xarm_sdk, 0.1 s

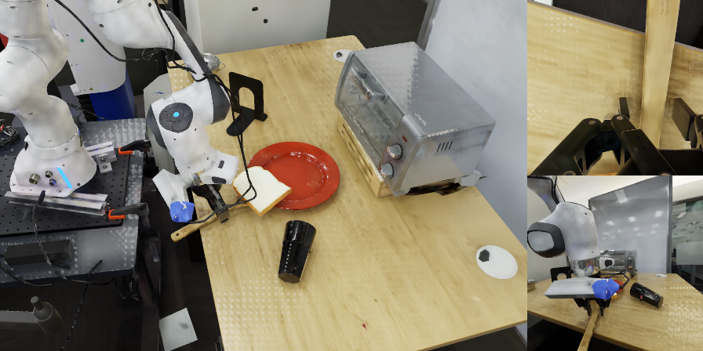R 396 -211 19, 17 6 -98, -38 93 -1, 46. Camera 420 -932 902, 9 68 -73, 99 -13 -1
arm.set_servo_cartesian([396.5, -211.3, 19.1, -179.7, 10.2, -157.6])
arm.set_gripper_position(443)

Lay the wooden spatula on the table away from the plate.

arm.set_servo_cartesian([396.2, -210.4, 19.2, -179.9, 10.2, -157.7])
arm.set_gripper_position(395)
